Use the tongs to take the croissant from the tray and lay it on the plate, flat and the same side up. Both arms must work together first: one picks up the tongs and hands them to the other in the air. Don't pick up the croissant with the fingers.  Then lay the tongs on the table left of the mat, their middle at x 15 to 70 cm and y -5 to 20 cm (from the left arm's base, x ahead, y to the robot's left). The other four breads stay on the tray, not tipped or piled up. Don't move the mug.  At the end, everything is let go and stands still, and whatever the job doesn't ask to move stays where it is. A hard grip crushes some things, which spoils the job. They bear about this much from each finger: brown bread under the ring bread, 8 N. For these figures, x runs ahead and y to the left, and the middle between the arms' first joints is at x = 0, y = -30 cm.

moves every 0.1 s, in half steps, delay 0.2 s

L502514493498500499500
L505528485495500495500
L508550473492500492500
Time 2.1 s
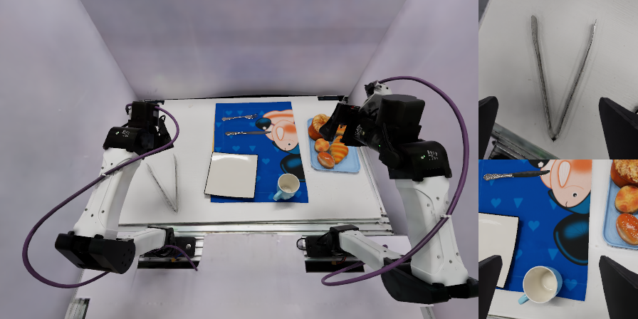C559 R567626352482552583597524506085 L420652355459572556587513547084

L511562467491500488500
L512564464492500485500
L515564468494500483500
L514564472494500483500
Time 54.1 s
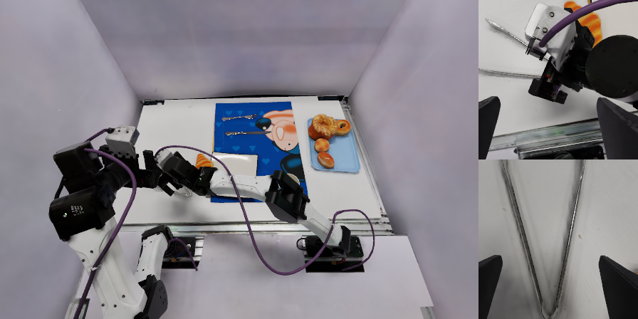C559 R428687345428552546553499585084 L430634327513558580599499484081

hold
hold
R500504498
R500504498
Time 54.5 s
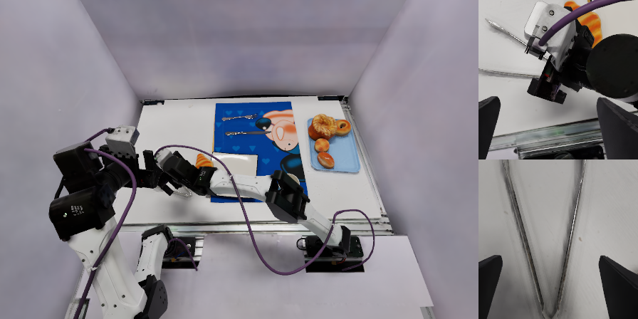C559 R427687345428551546553499585084 L430634327513558580599499484081

R500506498
R500506500
R502506500
R501506498
R494522501499498496500
R485536506499496494500
R474562510496494493500
R468600514495494487500
R483628508491494480500
R494644508490494474500
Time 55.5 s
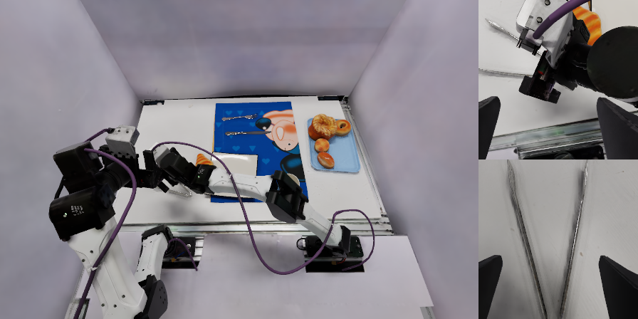C559 R423681347425546547553501585084 L430634327513558580599499484081

R502632508490494474500
R496604511493494479500
R499592513493496481500
R508586508495496481500
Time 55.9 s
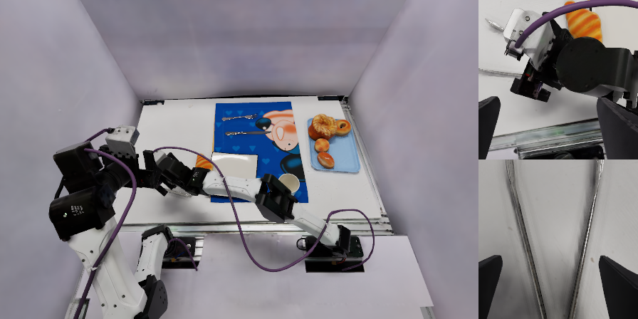C559 R419693347426550544551501586084 L430634327513558580599499484081

R514590507495496481500
R516592506495496481500
R514592509496498482500
R513596509496498482500
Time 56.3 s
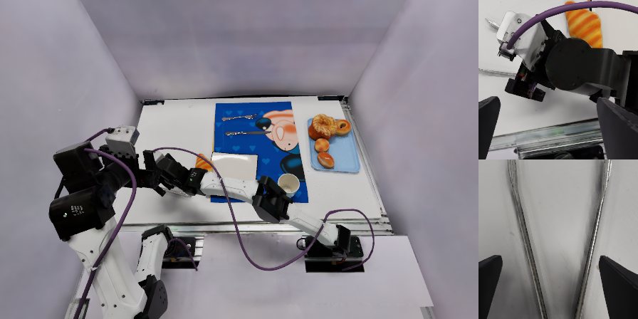C559 R417695347425551543550501586084 L430634327513558580599499484081

R513594509496498482500
R511588510496498484500
R513580509497498486500
R514574509497498486500
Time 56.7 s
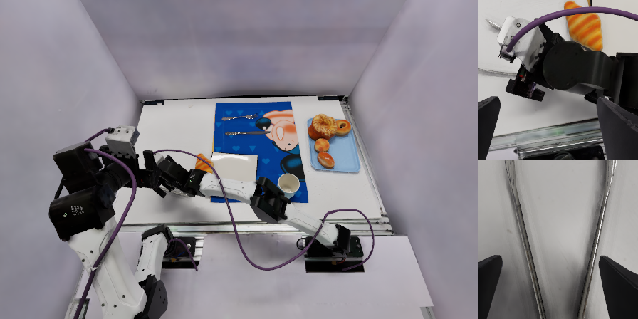C559 R416699348426552542550501586084 L430634327513558580599499484081

R516570508499498486500
R516568508499498486500
R516570508499498486500
R516568508497498486500
R514566507497498486500
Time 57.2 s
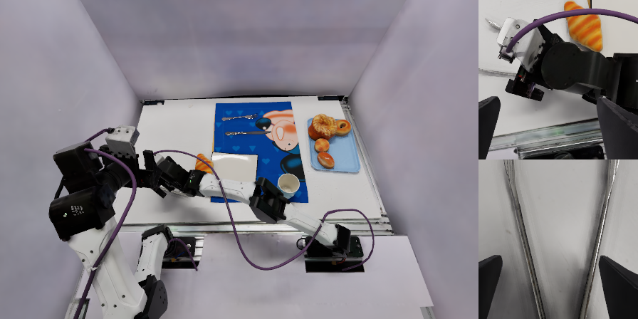C559 R416700348426552542550501587084 L430634327513558580599499484081

R514554505497498488500
R509530504498498492500
R504502499
R499488496
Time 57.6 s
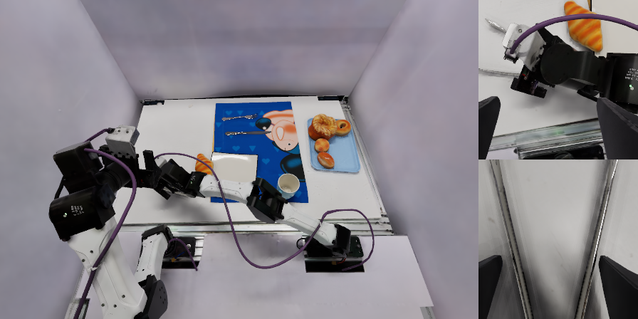C559 R417709349429557541550499587084 L430634327513558580599499484081

R499486496
R500486498
R500486498
R498486500
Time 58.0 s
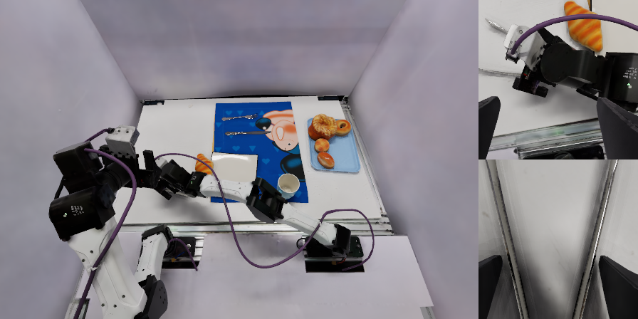C559 R418711349429558541549499587084 L430634327513558580599499484081

R498484500
R498484500
R498484500
R496484501
R496484501
R496484501
R496484501
R496484501
R496484501
R496486501
R498486500
R498488500
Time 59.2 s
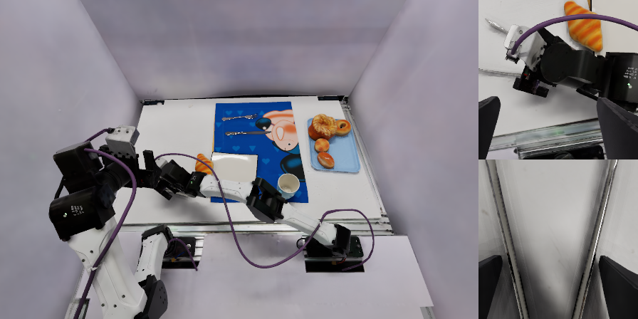C559 R418711349430559540549499587084 L430634327513558580599499484081

R499490502
R500494500
hold
hold
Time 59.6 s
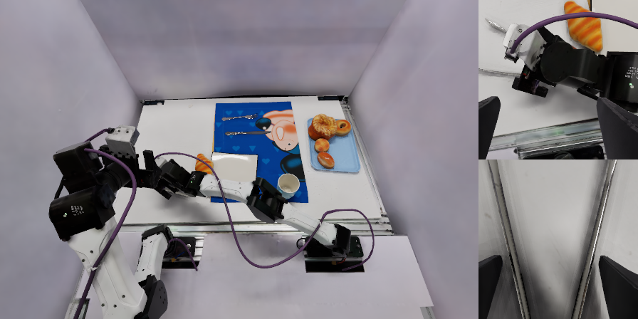C559 R418709349429558541549499587084 L430634327513558580599499484081

R500504500
R502508501
R502510500
R502510500
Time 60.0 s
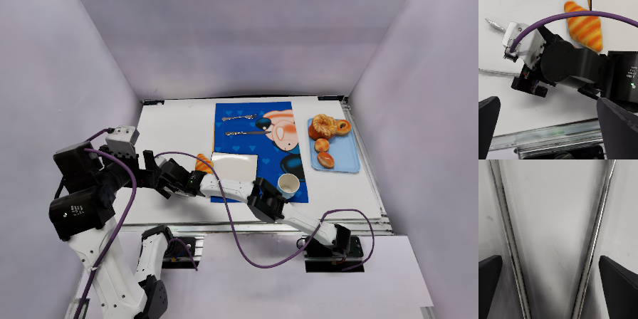C559 R418708349429557541549499587084 L430634327513558580599499484081

R502516500
R502522500
R502528501
R502532500
R500532502
R500534502
R500530502
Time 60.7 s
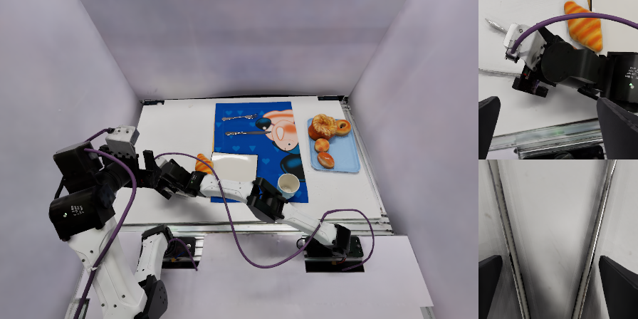C559 R418709349429557541549499587084 L430634327513558580599499484081

R500538500
R502542500
R502546500
R504554499
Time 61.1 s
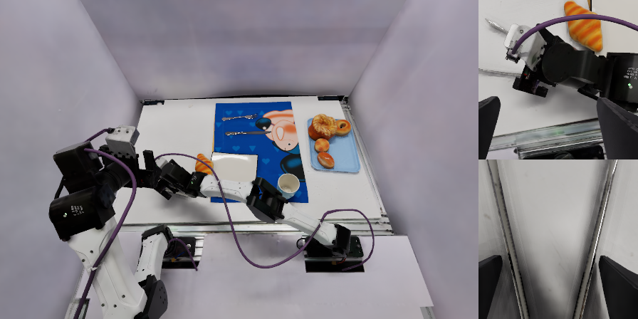C559 R418710349428556541549499587084 L430634327513558580599499484081

R504558499
R504560499
R504562499
R506570499
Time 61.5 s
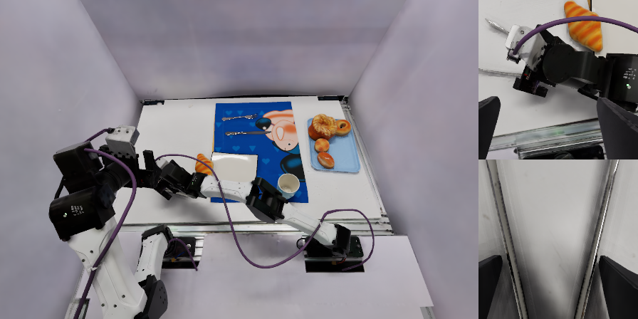C559 R417711349428556541549499587084 L430634327513558580599499484081

R508570498498500492500
R508570498498500492500
R507568496498500492500
R507568496498500492500
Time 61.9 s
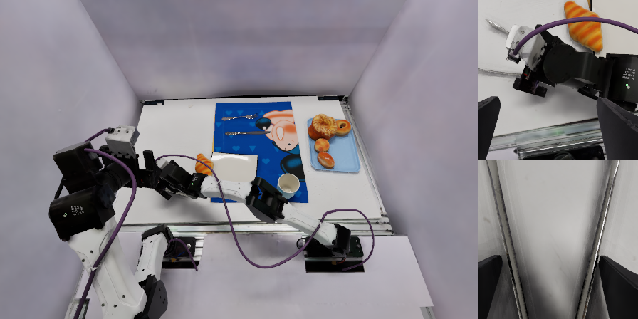C559 R417711349427554541549499587084 L430634327513558580599499484081

R510570498496500491500
R512572497496500491500
R512568497496500491500
R509560496498500490500
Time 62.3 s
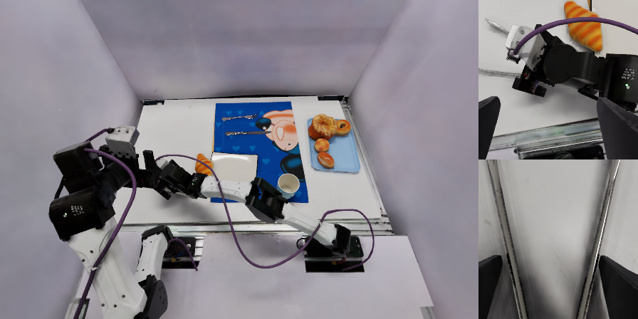C559 R417711349427554541549500587084 L430634327513558580599499484081

R511548495496500491500
R515548494495502489500
R500500500500500500500
R500500500
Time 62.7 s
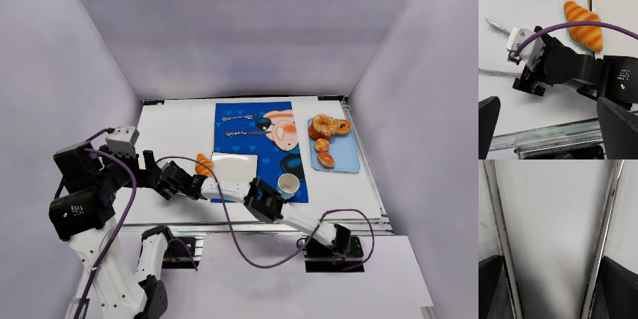C559 R416713350425552542549499587084 L430634327513558580599499484081

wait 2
R505500497
R511496495
R517496494
R521494493
R520496491497500495488
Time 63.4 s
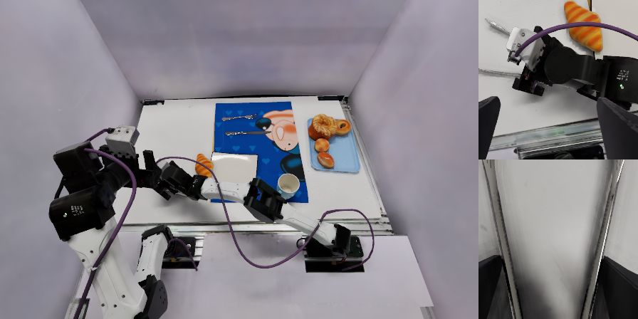C559 R415713350424550543549499587084 L430634327513558580599499484081

R519496491496500493488
R519496491496500491490
R519496491496500491500
R519496493496500491500
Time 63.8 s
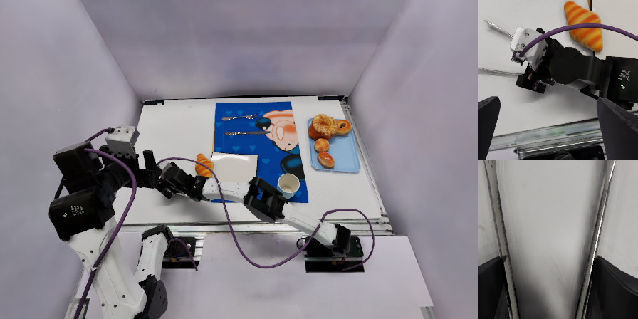C559 R416713351423547543549499587074 L430634327513558580599499484081

R517496494496500491500
R513496495496500491474
R509496496497500495474
R505496497497500497481
